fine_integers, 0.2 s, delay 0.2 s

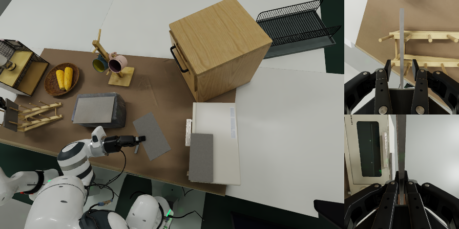R 342 -332 249, 34 -94 0, 0 0 100, 9. L 367 587 204, -13 24 -96, 48 -84 -27, 42. Camera 255 -583 921, 30 20 -93, 20 -97 -15
34242,-33222,24922,15574,2770,2729,924,36736,58733,20419,-27797,-7360,906,4231

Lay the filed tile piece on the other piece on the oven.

32744,-39620,25738,15639,1013,1039,1,36719,58742,20414,-27802,-7377,915,4223
